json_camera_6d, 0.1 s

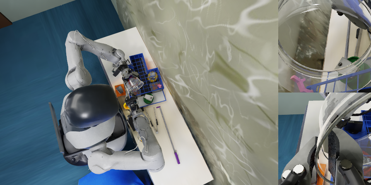R -78 -8 1180, -39 -90 19, 92 -37 11, 10. L -50 -63 1193, 46 83 -31, -60 54 58, 120. Camera 1360, 1 -25 -97
{"right": {"position": [-0.078, -0.008, 1.180], "rotation": [0.029, -0.219, -0.975, 0.922, -0.372, 0.111], "gripper": 0.010}, "left": {"position": [-0.050, -0.063, 1.193], "rotation": [-0.653, 0.080, -0.753, -0.604, 0.545, 0.581], "gripper": 0.120}}

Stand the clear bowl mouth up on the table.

{"right": {"position": [-0.069, 0.004, 1.178], "rotation": [0.031, -0.219, -0.975, 0.921, -0.372, 0.113], "gripper": 0.004}, "left": {"position": [-0.060, -0.077, 1.195], "rotation": [-0.651, 0.082, -0.755, -0.604, 0.546, 0.580], "gripper": 0.121}}
